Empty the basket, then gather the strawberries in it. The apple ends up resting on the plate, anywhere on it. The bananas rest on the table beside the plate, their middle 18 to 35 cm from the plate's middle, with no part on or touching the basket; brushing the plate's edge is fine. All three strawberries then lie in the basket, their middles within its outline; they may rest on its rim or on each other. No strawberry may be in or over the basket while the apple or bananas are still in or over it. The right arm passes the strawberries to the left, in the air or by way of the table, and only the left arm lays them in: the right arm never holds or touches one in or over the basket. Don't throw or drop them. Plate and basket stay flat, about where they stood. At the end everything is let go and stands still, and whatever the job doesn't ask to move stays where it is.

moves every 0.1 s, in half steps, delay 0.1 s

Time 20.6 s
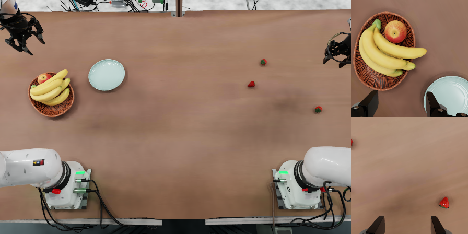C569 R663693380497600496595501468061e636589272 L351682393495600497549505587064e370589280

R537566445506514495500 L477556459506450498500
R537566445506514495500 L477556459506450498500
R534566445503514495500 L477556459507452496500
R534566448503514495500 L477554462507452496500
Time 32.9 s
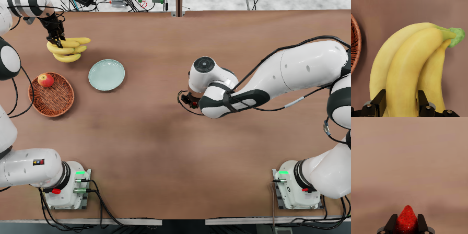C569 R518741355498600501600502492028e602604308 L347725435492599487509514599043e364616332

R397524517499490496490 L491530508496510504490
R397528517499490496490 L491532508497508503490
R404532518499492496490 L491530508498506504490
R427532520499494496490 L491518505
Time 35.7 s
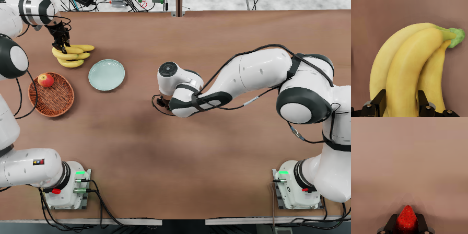C569 R490754357500600500600500501028e584625318 L346738436490598485515516598043e363623337

hold
hold
hold
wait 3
R501498499500500500533 L501498499500500500540
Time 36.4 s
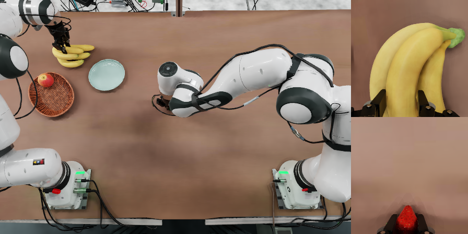C569 R490754357500600500600500501028e584625318 L346738436490598485514516598043e363623337

R501498499500500500533 L501498499500500500540
R501494499500500500533 L501498499500500500540
R503492497500500500525 L501496499500500500538
R503470497500500500511 L500486497499500499525
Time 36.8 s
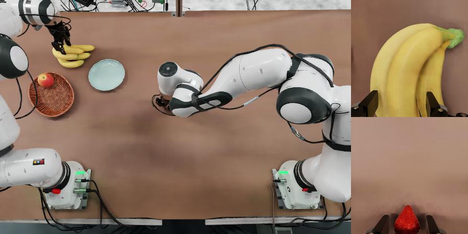C569 R490754357500600500600500501055e584625318 L346738437490598485514516598071e363623337

R504450499 L500476497499500499511
R527436506500506500500 L499462493
R550428509500514500500 L496452490
R582442510497522497500 L491456478500508497500
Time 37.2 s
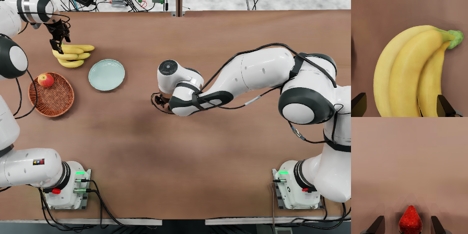C569 R490749359498600502600502500060e586622317 L346735436490598485514517598089e363622337

R603458510495528497500 L486462469502518496500
R611472508493530498500 L483476459502528493500
R611482508494532500500 L480486451502532493500
R609486508496532501500 L480494448502534493500
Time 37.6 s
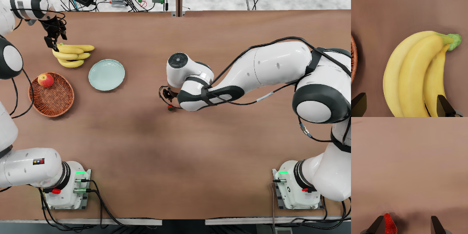C569 R501745363500600503599500488060e592616315 L344729435490598485520517597089e363618334

R604488506494532502500 L479498446505536493500
R603486505494532502500 L482500447505538493500
R602484506494532502500 L482500447505538493500
R600484507497532503500 L483500445505538493500
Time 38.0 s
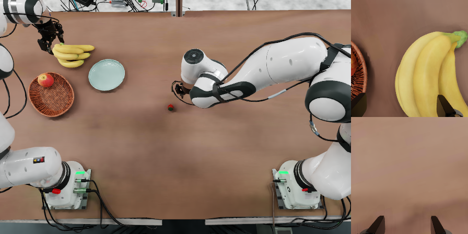C569 R516745367501600502596500473060e598611314 L340728429490599487535515593089e361613329

R599484509497534503500 L482500447505536493500
R599484509497534503500 L482500447505536493500
R599484509496534504500 L479500446505536493500
R599484509496532504500 L479500446505536493500
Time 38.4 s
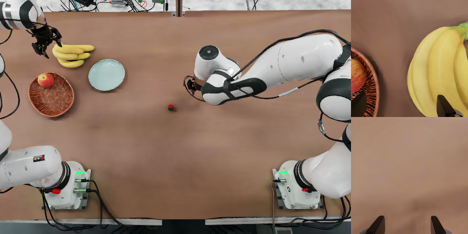C569 R529745371501600502591500458060e603606312 L337728423491599489549514586089e360609324

R597484510496532504500 L480500448506536495500
R596484508497534503500 L480500448507536493500
R594486510498534504500 L483500448507536493500
R593486508498534504500 L482500447506536492500
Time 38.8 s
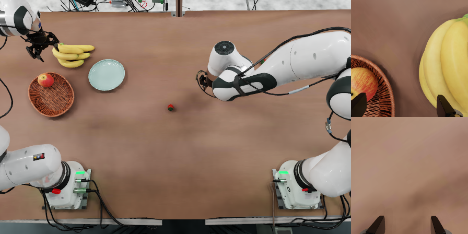C569 R544745376502600502584500445060e608603311 L333728418492599492563512577089e358605319

R593486508498532504500 L482500447505536493500
R593484508498532504500 L483498448506536492500
R593484508498534504500 L486498451506534492500
R592484510498534504500 L487500450506534492500
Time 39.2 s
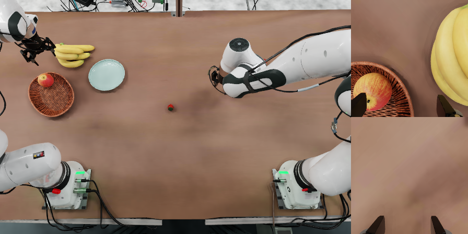C569 R557745380502600502574500433060e612601309 L329728412493599493575510566089e357602315

R592486510497534505500 L487500450508534491500
R590486511497534505500 L490502450508534491500
R590486511498532504500 L490502450506532489500
R590486511498532504500 L492504451506532489500
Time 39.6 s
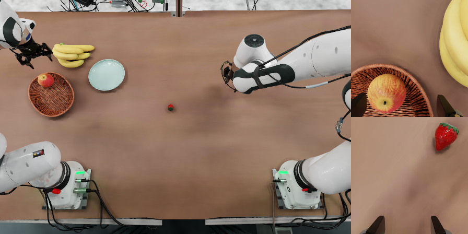C569 R571745383502600501563500422060e616599308 L325729406494600495585508552089e357600311

R587486511498534504500 L490506453508532488500
R587486511498534504500 L491510454509532489500
R582486510498532504500 L491512457509530489500
R559486503500524506500 L496510466508524491500
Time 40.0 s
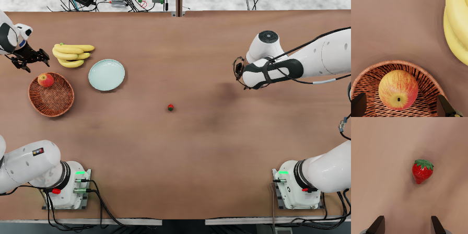C569 R585744387502600501550500413060e620598308 L322730400496600496592505538089e356599308

R548488500500522506500 L503510473507518493500
R538488498500520506500 L504510480507516493500
R537488496498518504500 L507510483507514493500
R533488498498516504500 L505510485507512493500
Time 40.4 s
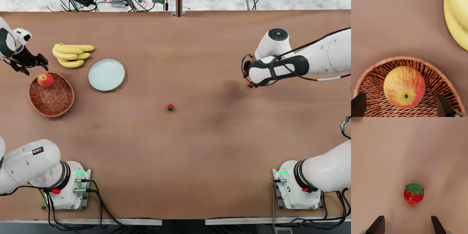C569 R593745390503600501541500409060e622598308 L321732397498600497595503530089e355598307

R526488496500512506500 L504506486507508493500
R522488494500510506500 L505506488506506495500
R517490493500508506500 L505506490506504495500
R517490493498506504500 L506508492506504495500
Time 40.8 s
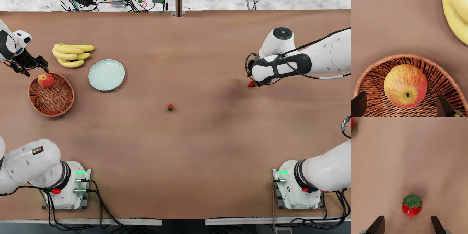C569 R598745391503600501537500407060e623598308 L321734396498600497596503526089e355598307

R519490494497506505500 L505510493507502496500
R519490494498506507500 L505512493507502496500
R515490492498504507500 L505510493506502495500
R510490491 L503508495506502495500
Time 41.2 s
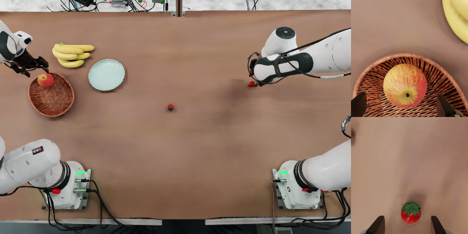C569 R600745392503600501534500406060e623598309 L321734395498600497597502526089e355598307

R505490490 L502506496506502495500
R501490489 L503506497506502495500
R501490489 L504506496506502495500
R501490489 L504504496504502496500
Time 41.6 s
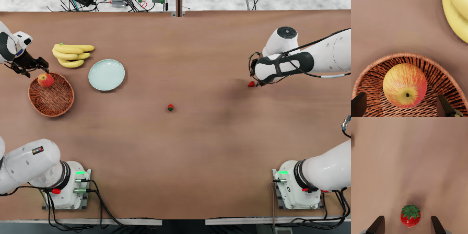C569 R601745392502600501533500406060e624598309 L321735395499600498597501526089e355598306

R502490490 L502502496
R502490493
R500492494 L501496499
R497496497 L501496499
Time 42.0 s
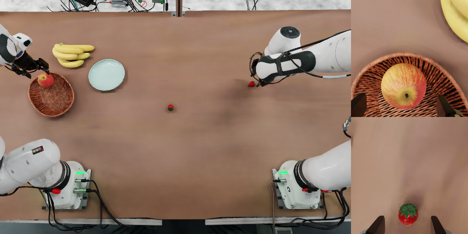C569 R601744391500600501534501406060e624597307 L321736395501600499597500525089e354598306

R496500498 L501496499
R496502498 L501496499
R497504500 L501496499
R497504500
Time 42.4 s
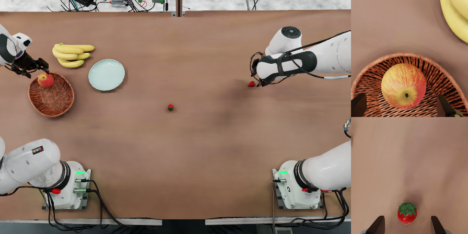C569 R601743390500600501534501406060e624597306 L321736395501600500597500525089e355598306

hold
hold
hold
hold
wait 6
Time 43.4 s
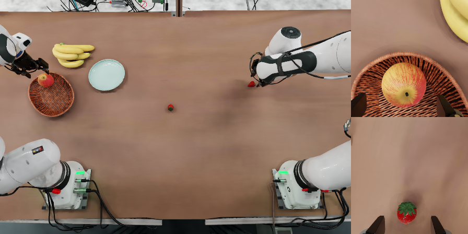C569 R601743390500600501534501406060e624597307 L321735395500600500597500525089e355598306

hold
R498500504
R498498504
R498498504
R498514507499506499500 L497522500
R498530507499510499500 L497542500
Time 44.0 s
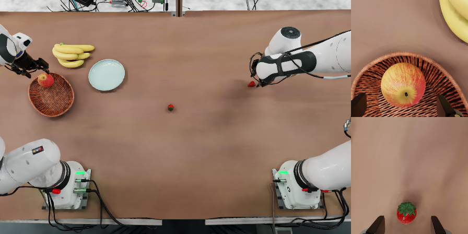C569 R601744390500600501534501406060e624597307 L321735395500600500597500525089e355598306

R498530507499510499500 L499544501
R498536507501510499500 L494554505
R497532508501510499500 L494556508
R497530508504510499500 L492554509
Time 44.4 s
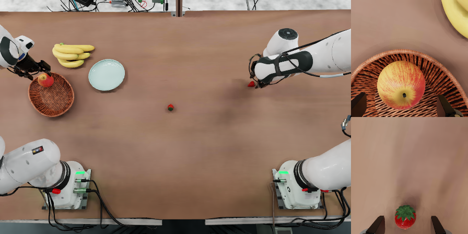C569 R601747390500600499531499405060e624599310 L322739394501600499597499525089e354599307

R497526508504508499500 L490550509
R497520508504506499500 L488540508
R497516508 L488534508
R497514508 L488532508
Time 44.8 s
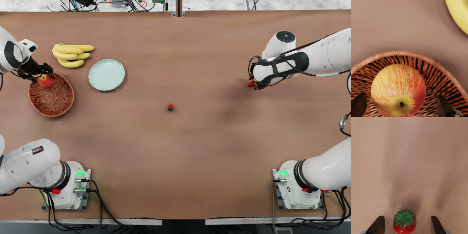C569 R601751390500600498527498404060e623601313 L322745394502600499597498525089e352601310

R497514508 L488532511
R497516508 L490532509
R498514507 L488532508
R498512507 L487528509
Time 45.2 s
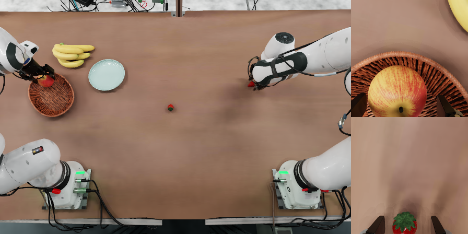C569 R601753390500600498527498404060e623601314 L323747394502600499597498525089e352602312

R498506507 L487522509
R498504507 L487518509
R498502507 L487514509
R498500507 L487514509
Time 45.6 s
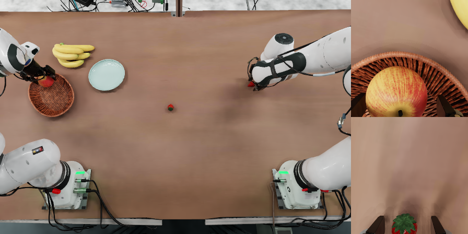C569 R601754390500600498527498404060e622602315 L323749394502600499597498525089e351603313

R498502504 L488512508
L491510508
R503502500 L494506508
R504500499 L495502507
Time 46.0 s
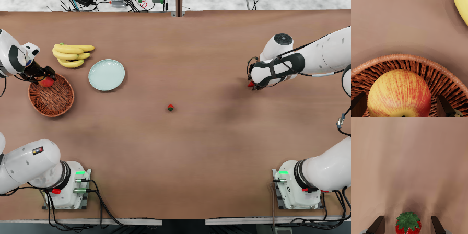C569 R600754391500600500526500403060e622602315 L321750394501600500597499524089e351603314

R504500499 L498498504
R504498499
R503498497
hold
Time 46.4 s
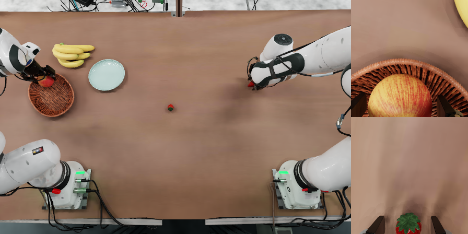C569 R600754391500600500526500403060e622602315 L321751395500600500597500525089e350604314

hold
hold
hold
hold
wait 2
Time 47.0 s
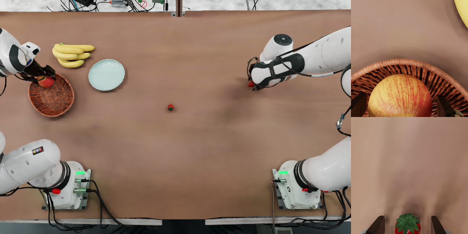C569 R601755391501600500526500403060e622602315 L321751395500600500597500525089e350604314

hold
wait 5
R501498499500500500460 L500498500500500500460
R501498499500500500460 L500498500501500501460
R501498499500500500460 L500498500501500501460
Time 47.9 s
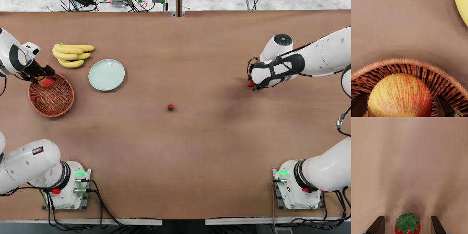C569 R601754391501600500526500403052e622602315 L321751395501600499597500525080e350604314

R500500500500500500460 L501498499500500500460
R500500500500500500472 L500500497500500500460
R501500501500500500473 L500500497500500500460
R501500501500500500473 L500500497500500500460
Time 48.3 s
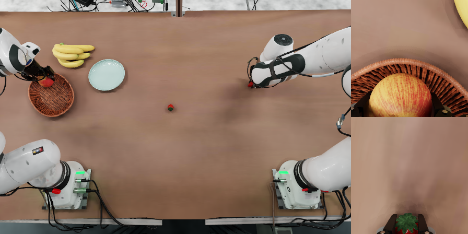C569 R601754391501600500526500403028e622602315 L321750395500600500597500525071e351604314

R501500501500500500473
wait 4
R494478500 L500480500
R489454499 L500462500
R463444495500492500490 L506442500
R441442485497482500490 L513430499
R416456478497474500490 L534434502
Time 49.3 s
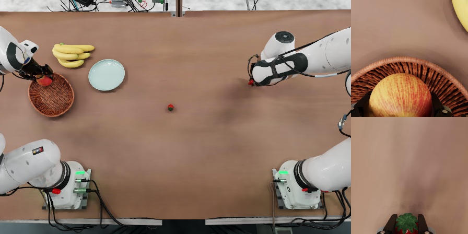C569 R599749392501600502528502404028e622600312 L320746395500600499597501525071e352602312

R402472474496468501490 L552444504
R398488476494466500490 L572464508502502496490
R399498480494464500490 L583482509
R402502486496464498490 L586494509502502496490
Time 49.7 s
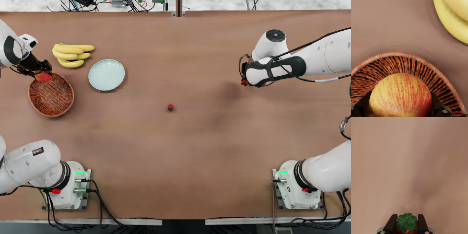C569 R586744389500600502540502408028e620598308 L326737395498600500597502524071e356598307

R402504489496464498490 L584500511500502494490
R400508490494462500490 L583500512
R399512491494462500490 L580500515502502496490
R397516493493462498490 L580498515
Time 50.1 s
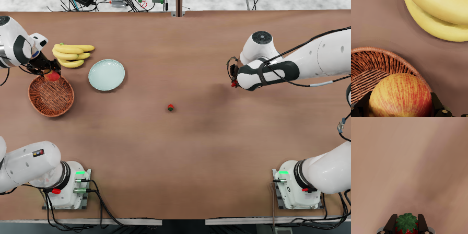C569 R574743386500600503553503415028e618598307 L336737396499600499598501522071e359597306

R396518494493462498490 L580498515502502496490
R394518492493462498490 L580498515503504497490
R393518494494464500490 L580498515
R394518492494464500490 L580498515
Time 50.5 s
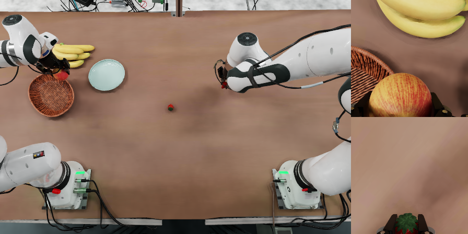C569 R561742384500600503567502426028e614600309 L347737398499600499598501520071e362597307

R393518491494464500490 L578496516503502497490
R393516491493462498490 L577496517501504499490
R392516489495462497490 L577498517
R392516489495462497490 L577498517501504499490
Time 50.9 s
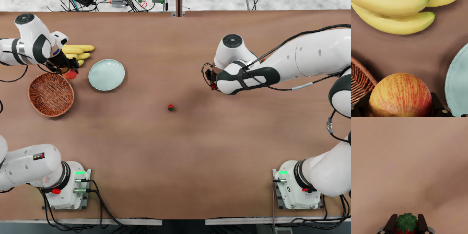C569 R547743382499600503578502438028e609603311 L359737399500600499598501519071e365597307

R392518489493462498490 L575498519
R392520489493462498490 L575498519501504499490
R392520489493464498490 L574498520
R392520489493464498490 L574500523501504499490
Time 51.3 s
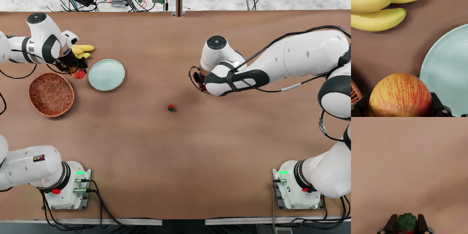C569 R531742380500600503589502454028e604607313 L371737399500600499599500517071e368597307

R390520488493464498490 L576500526
R390520488493462498490 L576500529501504499490
R389520486494462500490 L578502530
R389520486494462500490 L579510532500506497490
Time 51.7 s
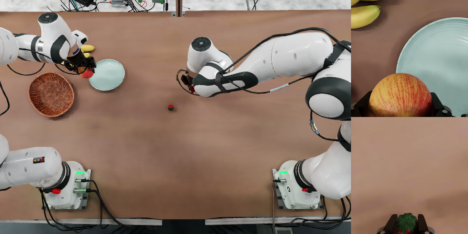C569 R518742378500600503595501469028e598612316 L382736400499600500599501515071e370597308

R389522486493462498490 L579516532
R390526485495464497490 L575532533
R395528487495466497490 L566542532499504499490
R416528489493472498490 L552542531
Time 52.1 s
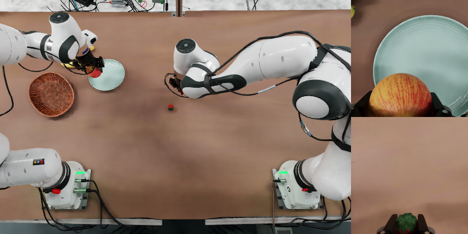C569 R504742376499600503599501486028e593617318 L392737401499600500599501513071e372598309

R430538490493478498490 L536546532
R444544494493482498490 L524546533
R451546493493484498490 L515546532
R455544489493486498490 L511544530
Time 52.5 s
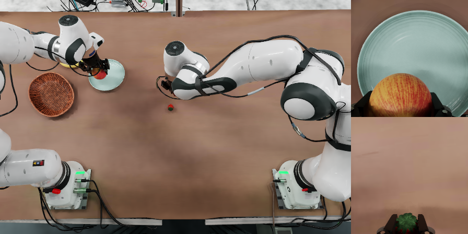C569 R496745376499600503600501495028e588623319 L396742401498600499599502512071e373600313

R462538488493488498490 L511536530
R471534488493490498490 L510530529
R478534490493492498490 L510526529
R484536491493494498490 L511526528
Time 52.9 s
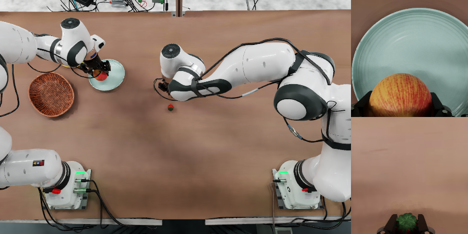C569 R492748376499600503600501498028e585627321 L396745401499600499599501512071e373601316

R485538489493494498490 L511528528
R485538489494494500490 L511530528
R484534491494494500490 L511528528
R482528492494494500490 L511524528
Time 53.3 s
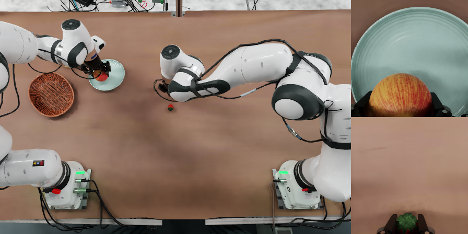C569 R492751375500600502600500499028e585628321 L396747401499600499599501512071e373602317

R481524493496494501490 L511518528
R481522493496494501490 L512516529
R482520492496494501490 L511514528
R482520492496494501490 L510514523
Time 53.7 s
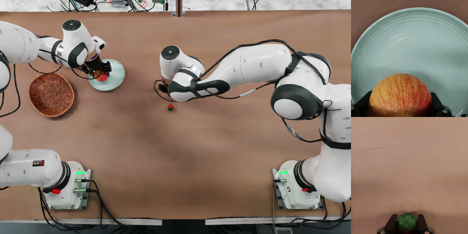C569 R492751376500600502600500499028e584629321 L396748402499600500599501512071e373603318

R485520492 L507512517
R488514492 L504508510
R493508495 L501502504
R497500497
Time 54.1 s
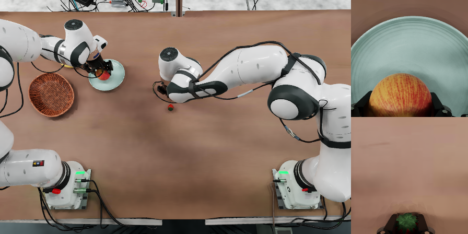C569 R491754375500600501600500501028e583631322 L397750405500600500599500512071e373605321

L497494497
R502498496 L499494496
R502498496 L498494494
R502498496 L498494494
R502498496 L498494494
R502498496 L498494494
R502498496 L498494494
R502498496 L498494494
L498496494
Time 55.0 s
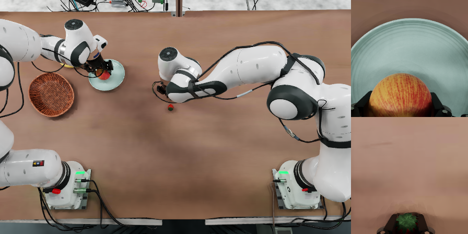C569 R490754375500600501600500502028e583632322 L397750405500600500599500512071e373605321

L499498493
L498500491
L499500493
hold
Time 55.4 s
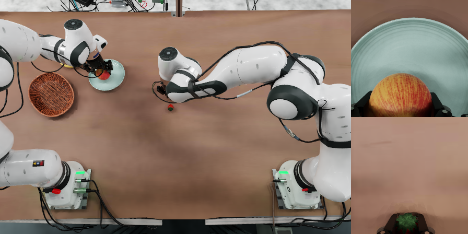C569 R490754375500600500600500501028e583632322 L397750405500600500599500512071e373605320

hold
hold
hold
R503498500500500500533 L501500501499500499518
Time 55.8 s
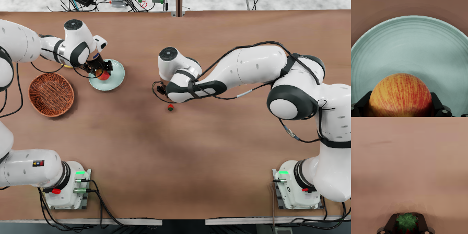C569 R490754374500600500600500501028e583632322 L397749404500600500599500512071e373604320

R503498500500500500533 L501500501499500499518
R503494500500500500533 L501498501499500499518
R503490500501500499524 L501494501499500499513
R504470502501500499511 L501478501
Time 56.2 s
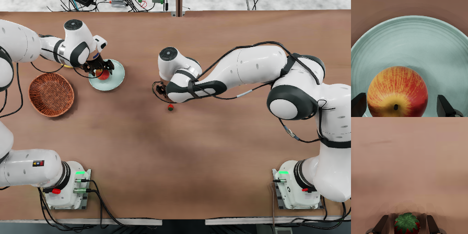C569 R490754374500600500600500501055e583631322 L397749404500600500599500512089e373604320

R504448502 L501460501
R525438510500506500500 L504440499
R549436518500510500500 L509424495
R575454527500516500500 L526424487
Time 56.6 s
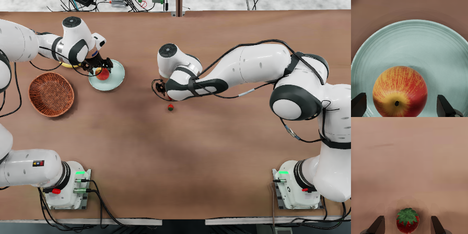C569 R491748375500600500600500500060e585629321 L396745405499600501599501512089e373602317

R595472531500520500500 L542430478
R604488530501524499500 L557450468
R602496530503524500500 L569470460
R599500530504526502500 L575486455
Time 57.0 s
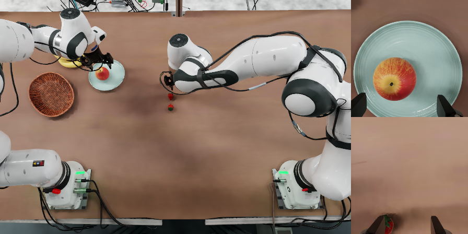C569 R502743380501600498600499492060e591622321 L401734403499600501599501512089e375598311

R596500530504528502500 L579496454497502497500
R596498532504528502500 L579500454
R594496534507528502500 L579500456
R594496534507530502500 L578500458
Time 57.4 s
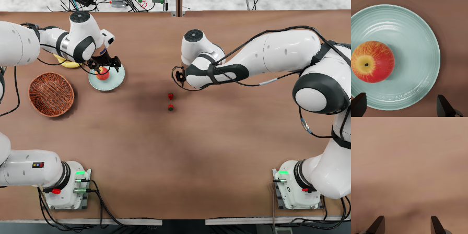C569 R516744385501600498598499481060e597618321 L412733397499600501599501510089e377597308

R594496534507530502500 L576498459
R596494532507530502500 L576498459
R594494534507528502500 L575498460499500496500
R594494534504528502500 L576498462
